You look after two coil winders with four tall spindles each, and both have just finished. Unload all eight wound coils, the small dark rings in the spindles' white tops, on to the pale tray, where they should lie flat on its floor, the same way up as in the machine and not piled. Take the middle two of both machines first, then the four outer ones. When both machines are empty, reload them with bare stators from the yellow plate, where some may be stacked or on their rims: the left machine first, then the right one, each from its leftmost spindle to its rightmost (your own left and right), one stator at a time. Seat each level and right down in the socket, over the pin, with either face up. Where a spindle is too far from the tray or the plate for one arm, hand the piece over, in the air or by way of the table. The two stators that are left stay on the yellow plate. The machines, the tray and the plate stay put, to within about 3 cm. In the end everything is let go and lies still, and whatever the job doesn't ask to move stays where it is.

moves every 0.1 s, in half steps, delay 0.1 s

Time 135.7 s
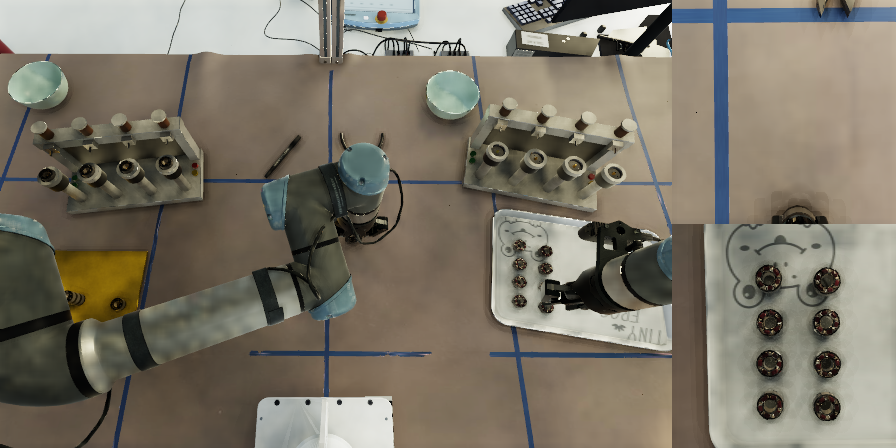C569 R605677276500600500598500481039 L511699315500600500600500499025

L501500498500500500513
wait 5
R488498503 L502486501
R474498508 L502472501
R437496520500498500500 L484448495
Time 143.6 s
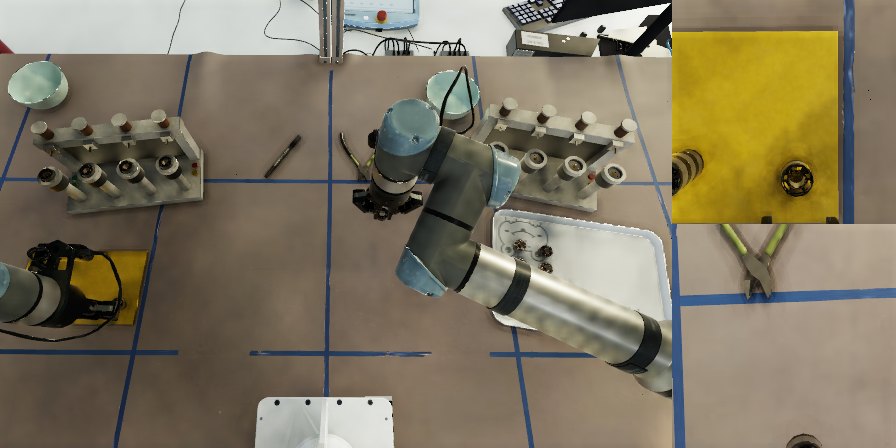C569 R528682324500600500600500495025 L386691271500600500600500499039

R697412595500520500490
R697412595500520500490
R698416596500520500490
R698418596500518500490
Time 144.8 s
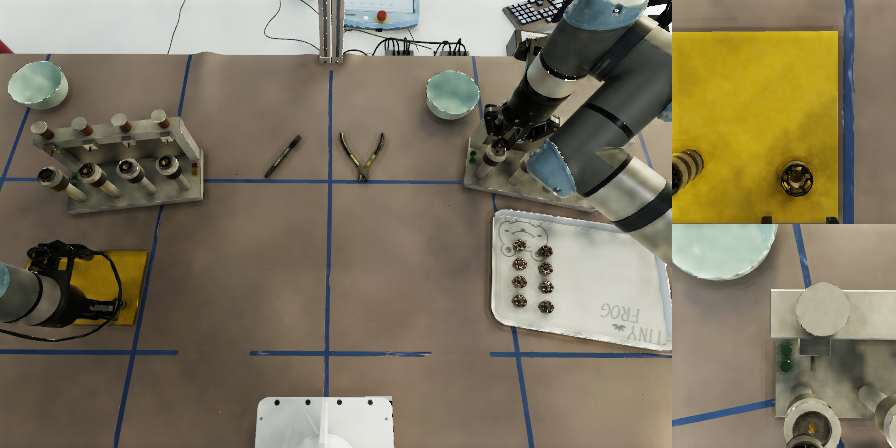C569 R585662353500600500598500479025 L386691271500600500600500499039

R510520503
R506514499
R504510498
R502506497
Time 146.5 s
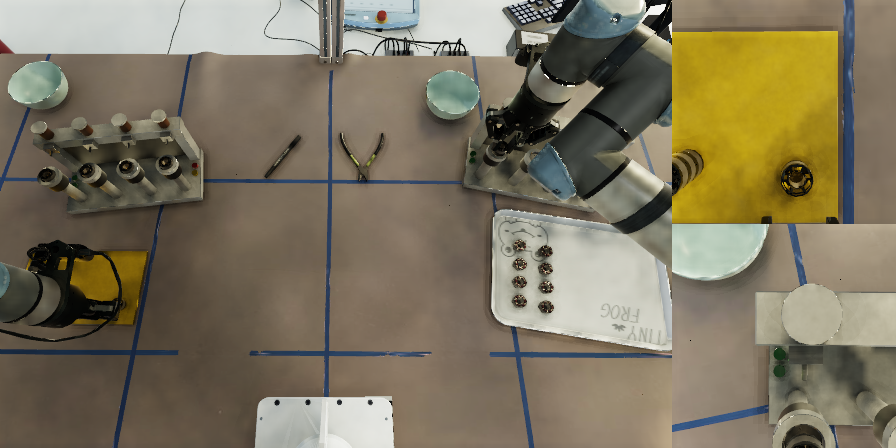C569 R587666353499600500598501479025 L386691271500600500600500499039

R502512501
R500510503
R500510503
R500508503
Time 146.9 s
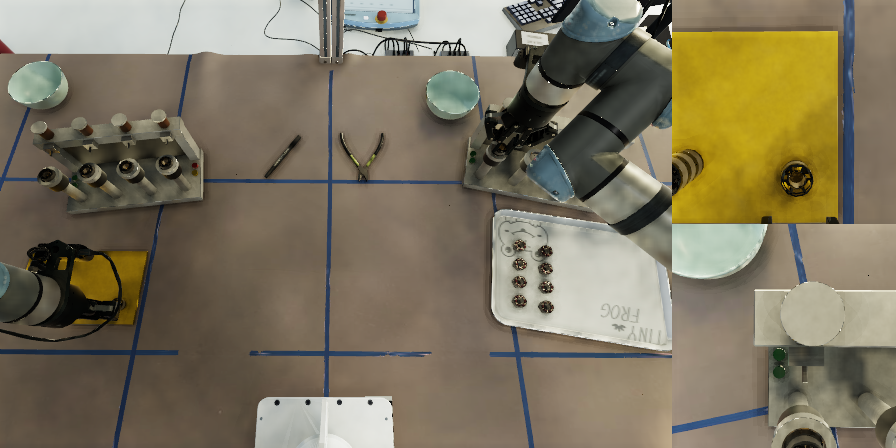C569 R587667353499600500598501479025 L386691271500600500600500499039

R500508503
R499504502
hold
hold
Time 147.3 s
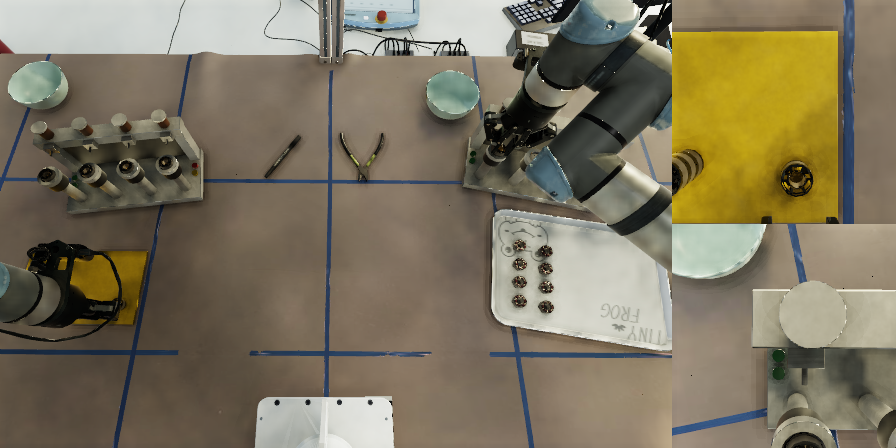C569 R587668353499600500598501479025 L386691271500600500600500499039

hold
hold
R499500502501500498514 L500506513
R499500502501500498514 L500512523
R499492502501500498514 L500524536
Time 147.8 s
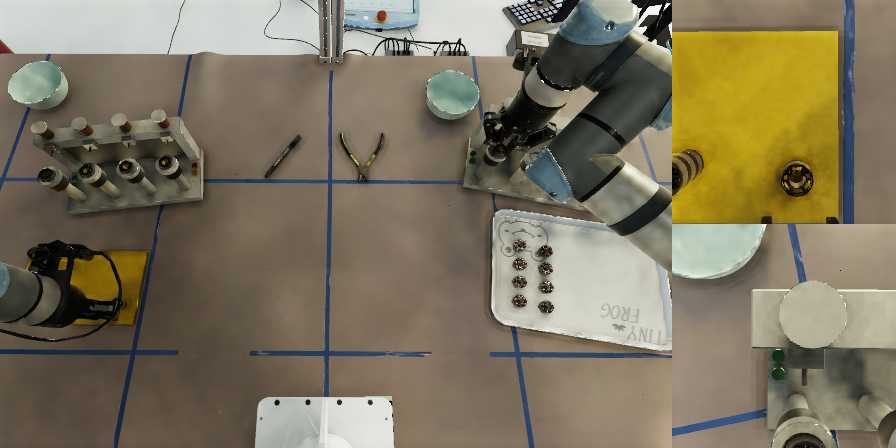C569 R587668354499600500598501479025 L386691271500600500600500499039

R500486500500500500514 L502532547
R498468496500500500512 L501536541
R499454492 L501538531
R493444470 L501532521
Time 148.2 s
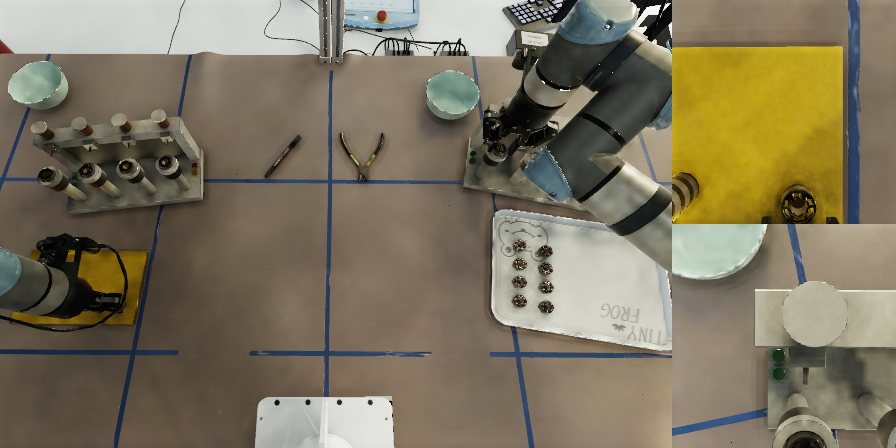C569 R587667353500600500598500479039 L386694275500600500600500499039

R490442447 L501526511
R489452439 L502516507500500500461
R490462437 L502508504500500500461
R494478452 L500504503500500500461
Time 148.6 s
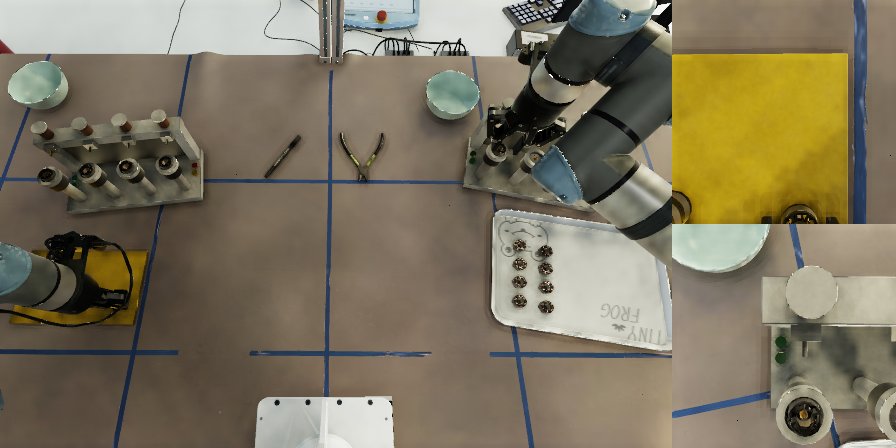C569 R585660349500600500598500479039 L386698277500600500600500499039

R496486469
R499494482 L502500501500500500473
R500496490 L502500501500500500475
R502498494 L502500501500500500475
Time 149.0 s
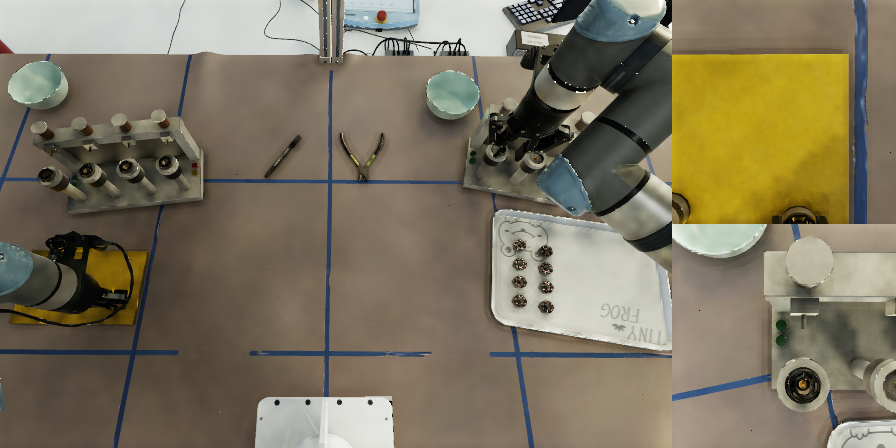C569 R584658345500600500598500479039 L386698277500600500600500499025

R502500497 L502500501500500500475
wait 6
L500488500
L500476500
L508450503
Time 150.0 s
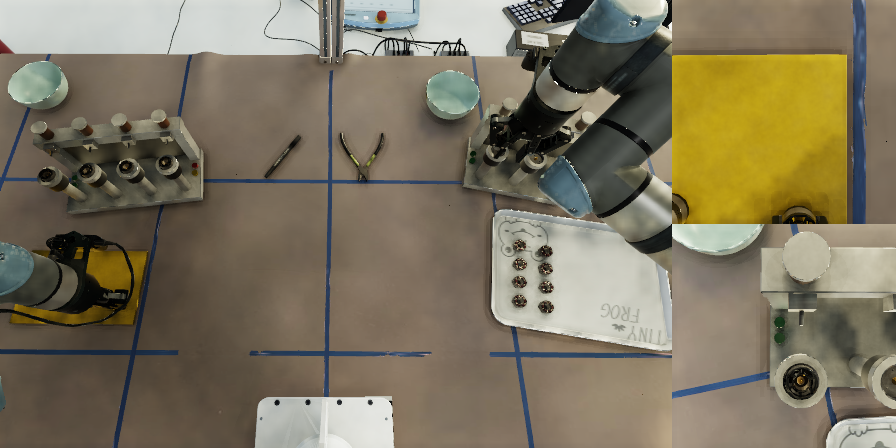C569 R585658344500600500598500479039 L386698277500600500600500499025

L518426506
L558414519
L600406531
L644412545
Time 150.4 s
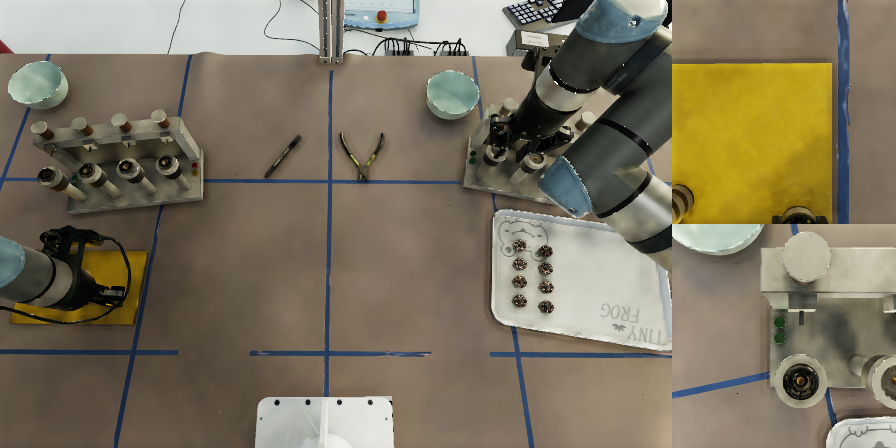C569 R585658344500600500598500479039 L389691278500600500600500499025

L678420553
L698430561
L711440563
L717448565
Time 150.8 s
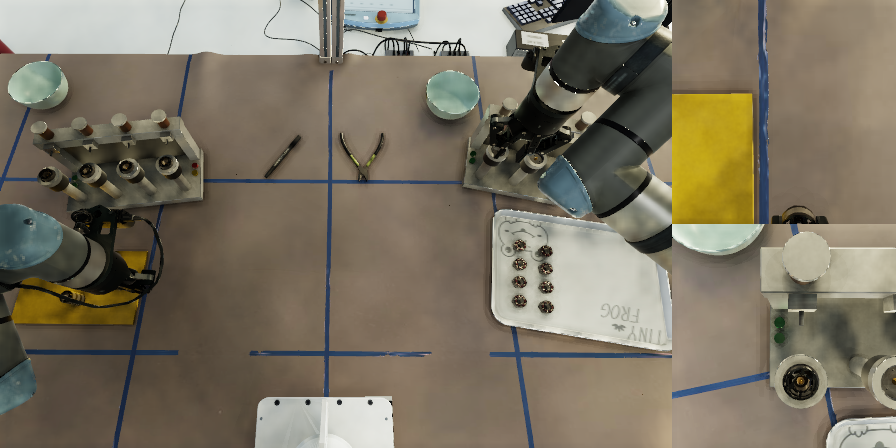C569 R585658344500600500598500479039 L409682284500600500600500499025

L719456566
L721466566
L723474567
L724484566
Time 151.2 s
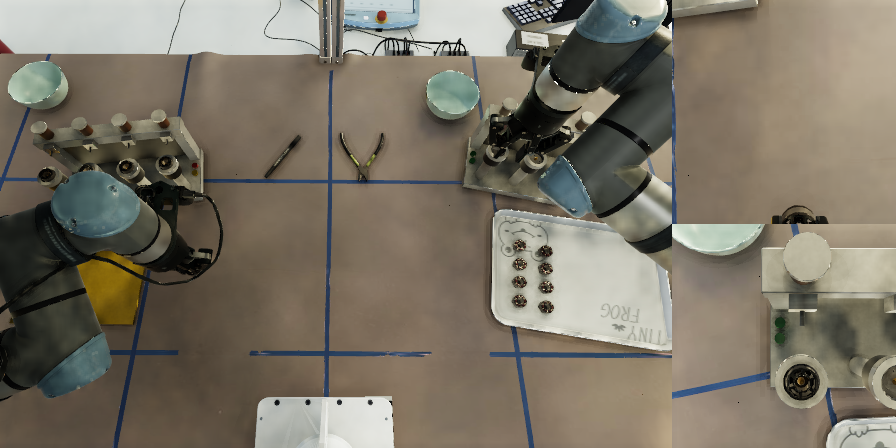C569 R585658344500600500598500479039 L435677292500600500600500499025

L724490566
L725498564
L727506565
L725514564
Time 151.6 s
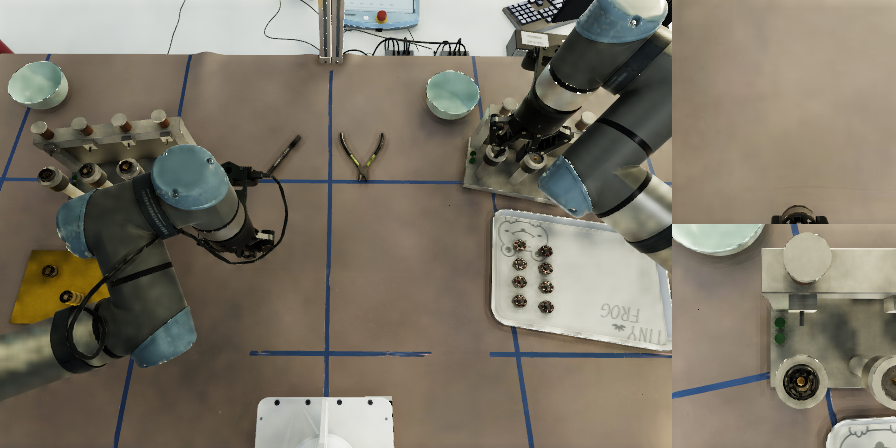C569 R585658344500600500598500479039 L461676300500600500600500499025

L725520564
L721536563
L718548564
L690572555
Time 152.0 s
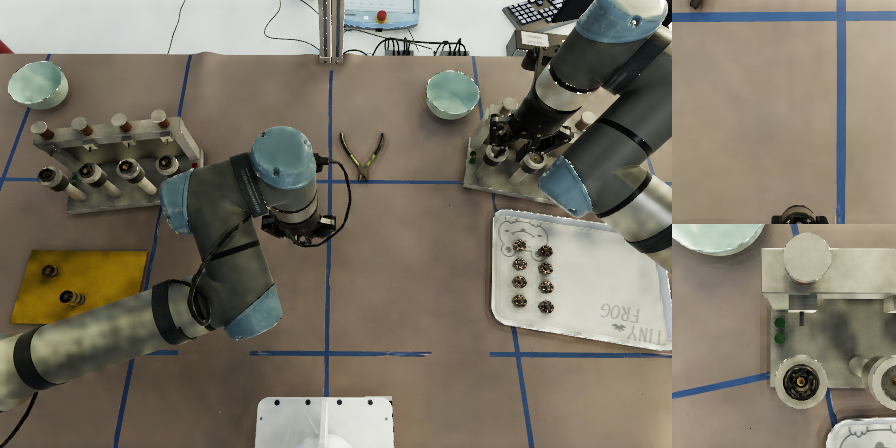C569 R585658344500600500598500479039 L488679308500600500600500499025

L662590545
L613594531
L574592519
L543578510
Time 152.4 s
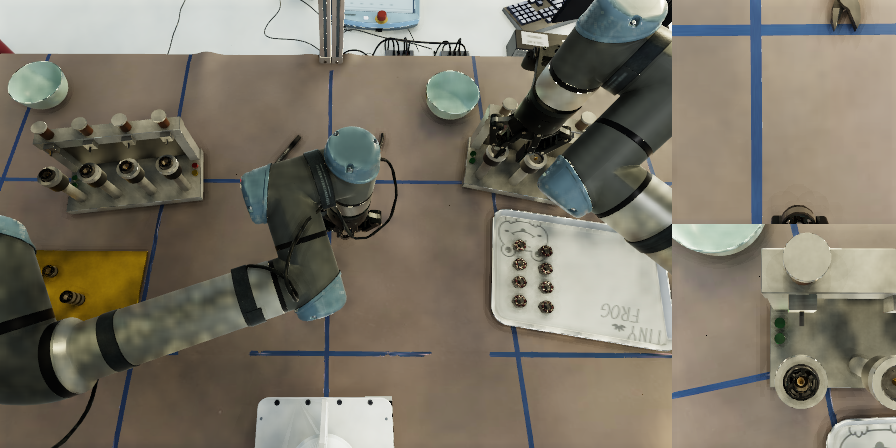C569 R585658344500600500598500479039 L508688314500600500600500499025

L522564504
L512548501
L507534500
L506522499500500500514
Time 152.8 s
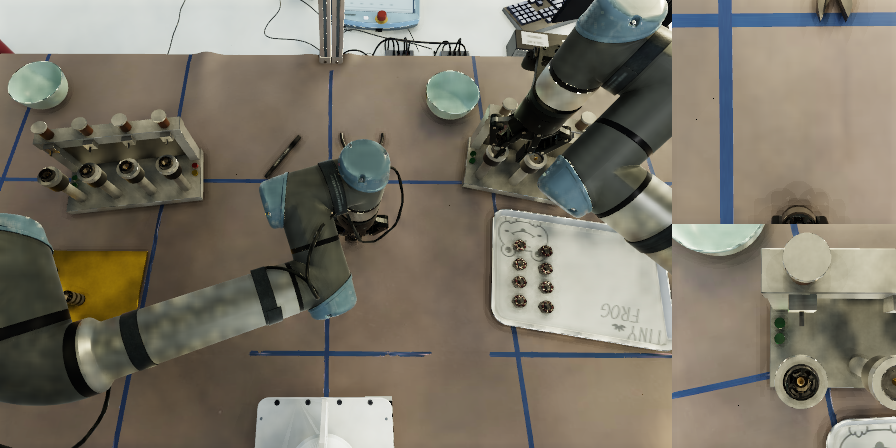C569 R585658344500600500598500479039 L511697315500600500600500499025

L504512498500500500514
L504504498500500500514
L504502498500502500514
L503500500501502498513
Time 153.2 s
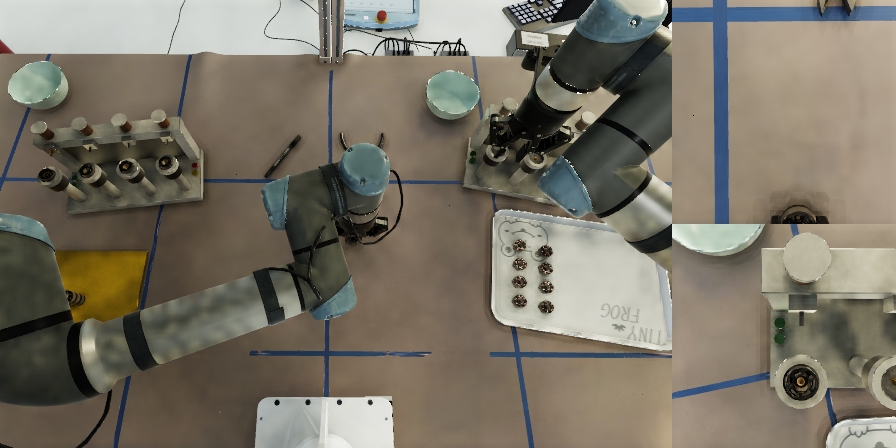C569 R585658344500600500598500479039 L511699315499600500600501499032

hold
hold
hold
hold
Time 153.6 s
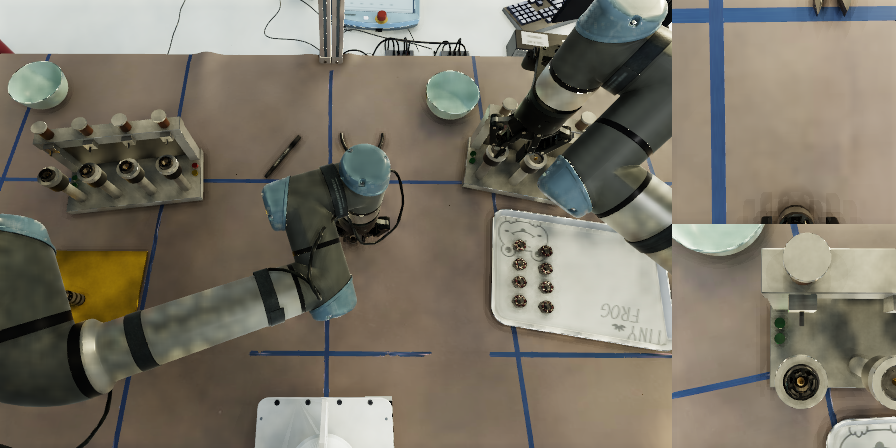C569 R585658344500600500598500479039 L512699315500600500600500499039

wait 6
R489504494 L500486500
R477506487 L500472500
R443516472 L482448494
R412526458500496500500 L460430490
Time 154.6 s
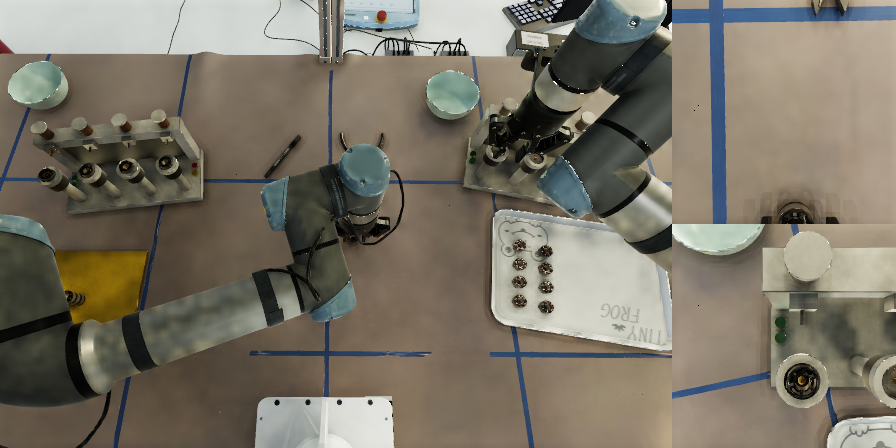C569 R584658343500600500598500478039 L512698315500600500600500498039

R374538441500492500500 L412420480
R346550428500488500500 L369418468
R326560418500486500500 L332424457
R316566412500484500500 L305432449
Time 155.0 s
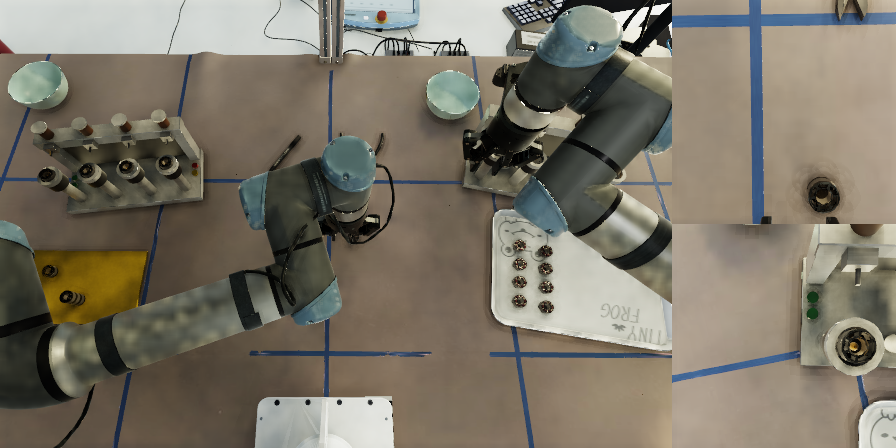C569 R571663337500600500598500481039 L503689312500600500600500498039

R311572408500482500500 L290440445
R311578408500480500500 L283448442
R312584407500480500500 L278456441
R312586407500480500500 L277462440
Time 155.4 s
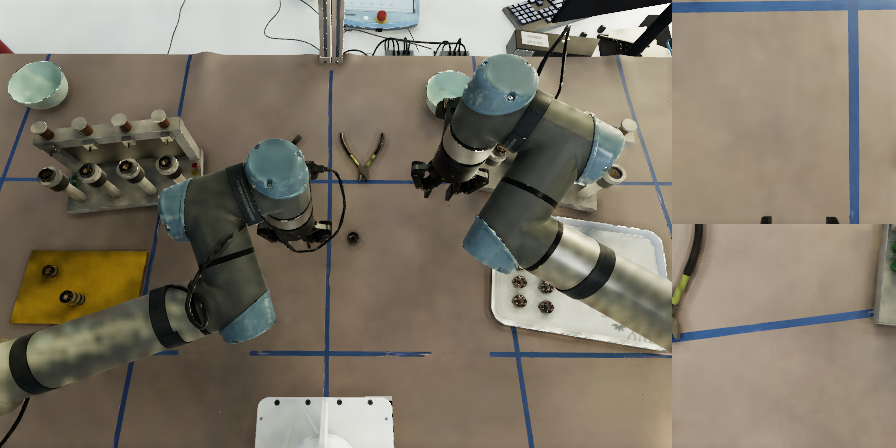C569 R549671327500600500599500488039 L479682306500600500600500498039

R318590409500482500500 L275468439
R323590412500484500500 L275472439
R344582424500488500500 L276478437
R365572432500490500500 L276484437
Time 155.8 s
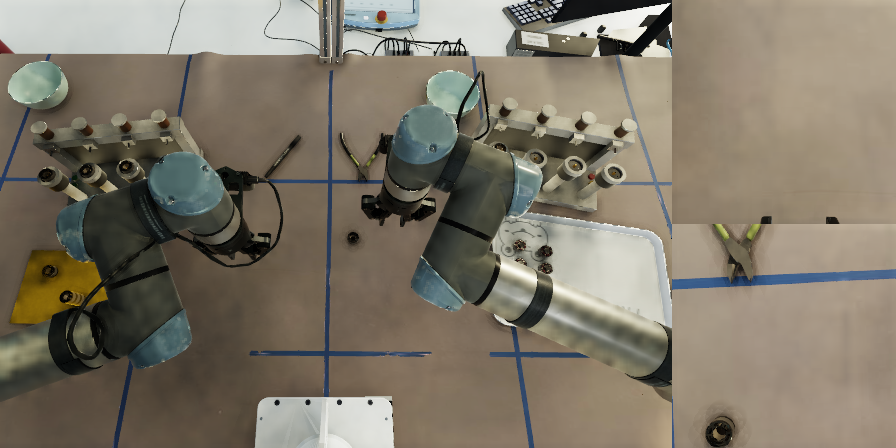C569 R527681317500600500600500496039 L452679298500600500600500499039

R396558448500494500500 L276490437
R420544459 L276496437
R448530473 L276500437
R468518483 L275506439
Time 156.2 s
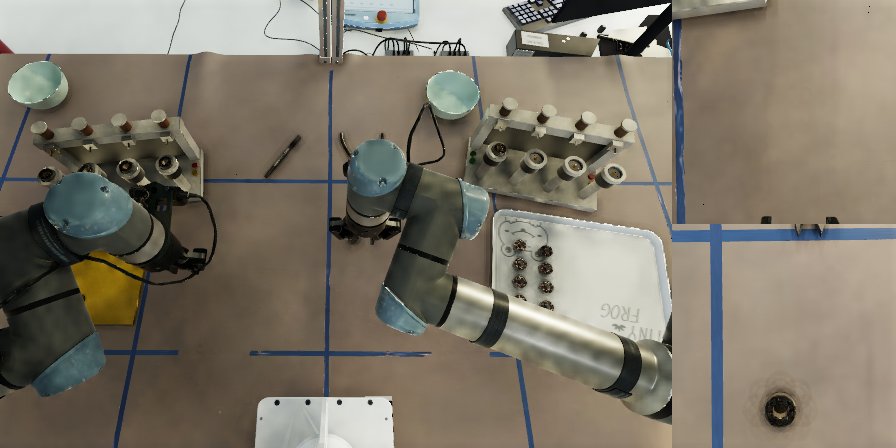C569 R514689310500600500600500499039 L425678291500600500600500499039

R482510491 L275512439
R489506494 L278516438
R495502496 L281520438
L284522440
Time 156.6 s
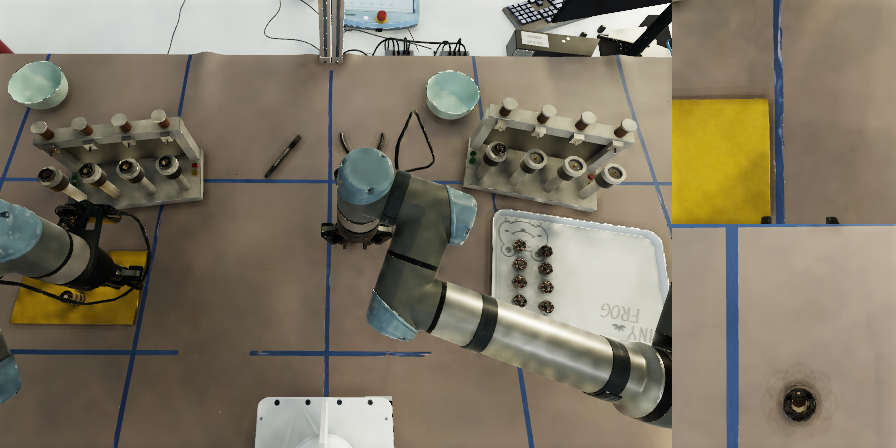C569 R511690308500600500600500499039 L398680283500600500600500499039

L309520447
L330520453
L367516464
L398512472
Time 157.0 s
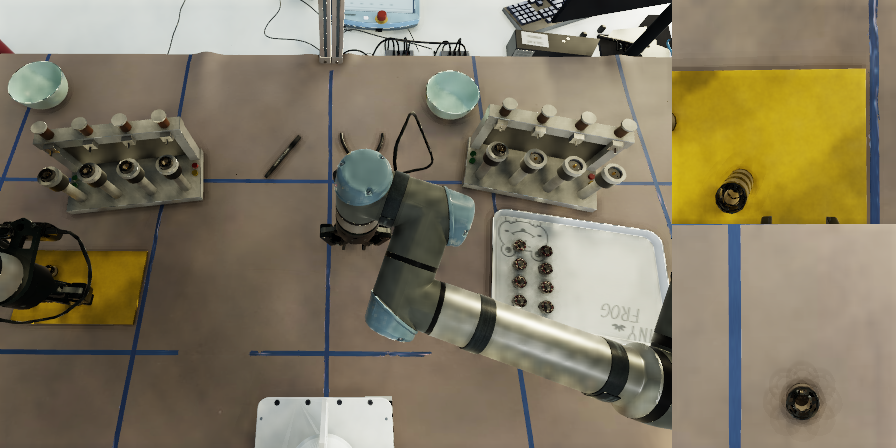C569 R510690308500600500600500499039 L375682276500600500600500498039

L433508482
L459506491
R503500502 L478504496
L488502499
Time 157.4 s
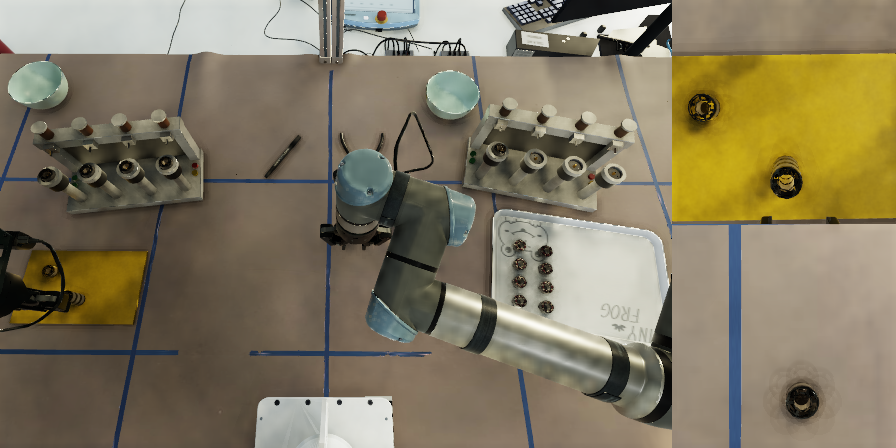C569 R511690308500600500600500499039 L365683274500600500600500498039

L493502500
L494500501
L496500502
hold
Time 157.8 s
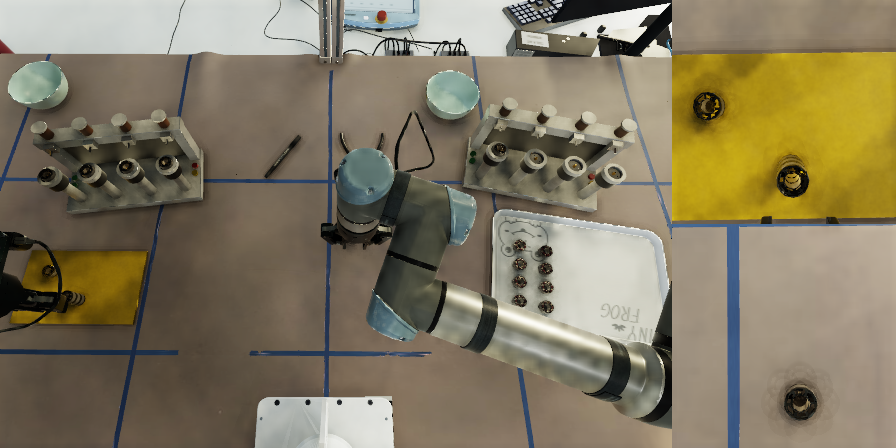C569 R511690308500600500600500499039 L364684274500600500600500498039

hold
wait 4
R497508510
R497514523
R498530536
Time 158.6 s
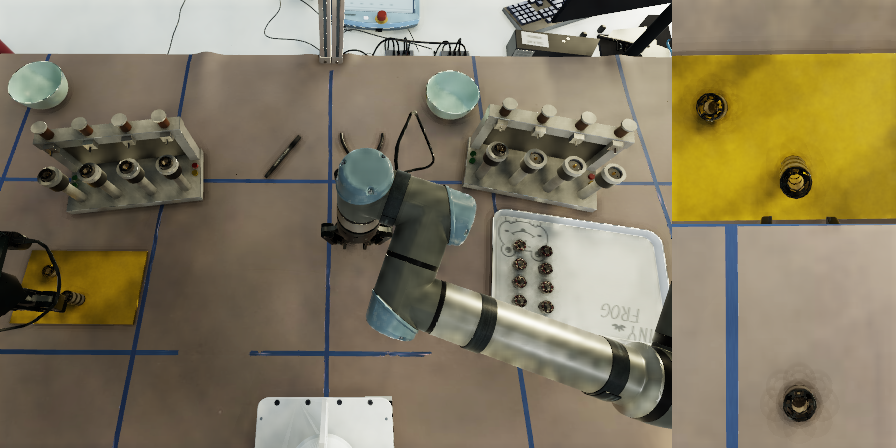C569 R511691309500600500600500499039 L364684274500600500600500499039

R498540546
R498544539
R498544529
R498536519
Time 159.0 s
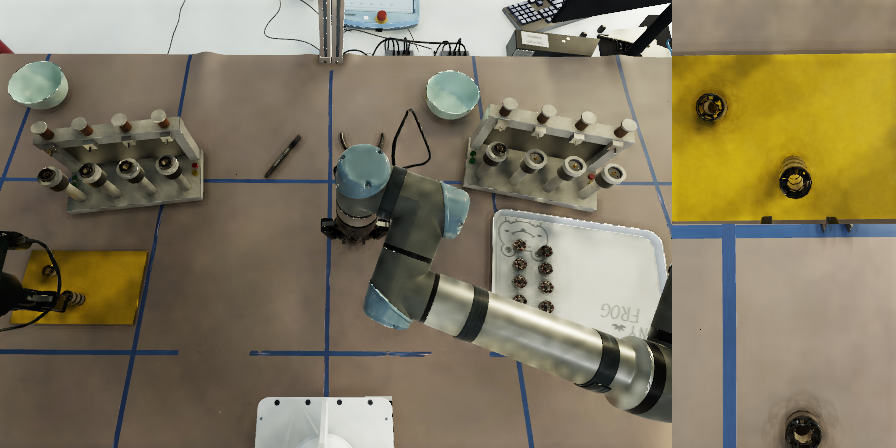C569 R511695313500600500600500499039 L364684274500600500600500499039

R500530510
R500518507500500500461
R500510503500500500461
R499504502500500500461
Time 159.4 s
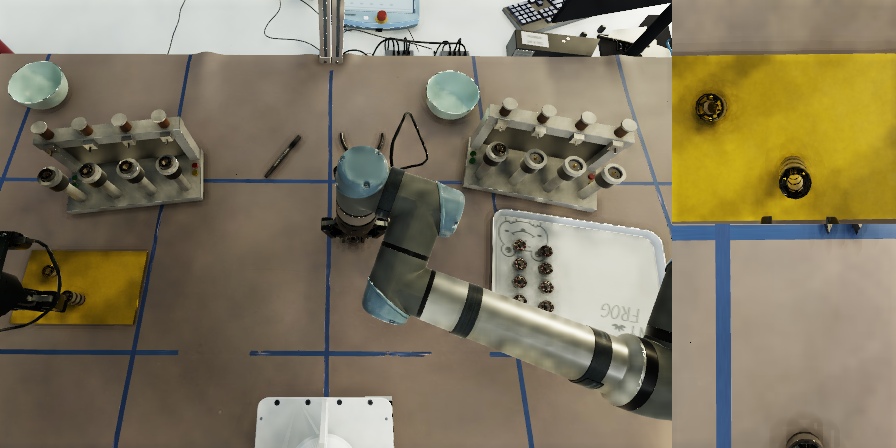C569 R511699315500600500600500499039 L364684274500600500600500499039

hold
R500500500500500500473
R500500500500500500475
R500500500500500500475
